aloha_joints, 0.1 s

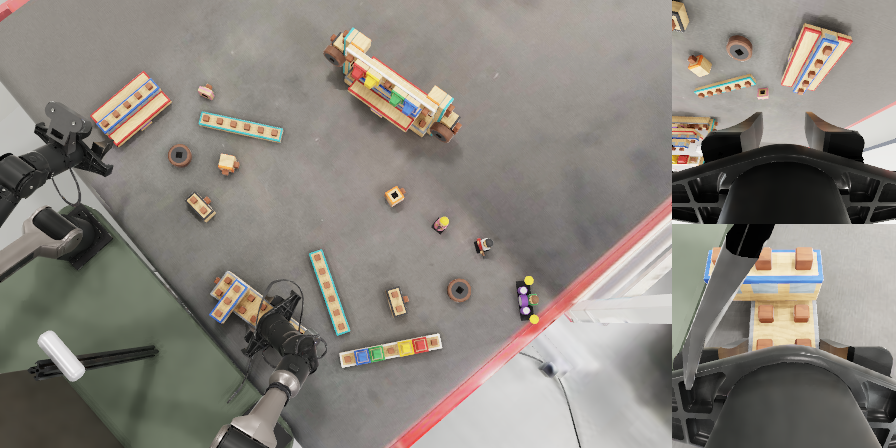R joints 18 95 -35 54 46 54, 191 -107 37, -9 62 -78, 98 19 4, 63. L joints 12 45 -42 3 57 -4, 195 353 213, 59 17 -79, -27 96 0, 45. Camera 304 -226 1498, 10 10 -99, 74 -68 0
[0.214, 0.792, -0.741, 0.054, 0.993, -0.073, 0.53, 0.311, 1.659, -0.610, 0.942, 0.795, 0.941, 0.74]

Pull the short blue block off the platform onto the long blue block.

[0.214, 0.792, -0.741, 0.054, 0.993, -0.073, 0.53, 0.312, 1.704, -0.582, 1.012, 0.793, 0.873, 0.58]
